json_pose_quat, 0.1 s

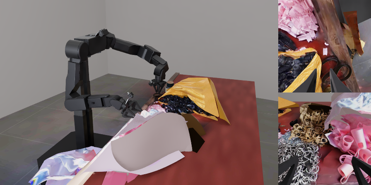R 437 -238 98, 92 -3 -38, -3 -100 0, 100. L 439 206 93, -7 3 -100, -91 41 8, 23. Camera 990 -1728 819, -32 88 -34, 94 34 0
{"right": {"position": [0.437, -0.238, 0.098], "rotation": [0.010, 0.831, -0.012, 0.556], "gripper": 0.100}, "left": {"position": [0.439, 0.206, 0.093], "rotation": [0.019, 0.543, -0.839, -0.032], "gripper": 0.023}}

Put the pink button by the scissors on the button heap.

{"right": {"gripper": 0.099}, "left": {"position": [0.434, 0.206, 0.070], "rotation": [0.027, 0.535, -0.843, -0.044], "gripper": 0.025}}
